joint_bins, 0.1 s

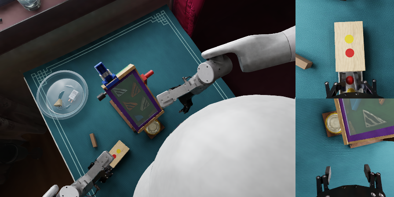R joints 96 69 -127 -135 42 42 24, 233 -143 144, 4 33 -94, 100 -2 3, 70. L joints -48 86 112 -120 -29 13 -9, 171 235 27, 16 -43 -89, -94 -33 -1, 16. Camera 124 56 916, 22 -14 -97, -52 -86 0

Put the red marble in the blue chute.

128 128 128 128 128 128 128 255 125 135 126 121 129 131 124 31
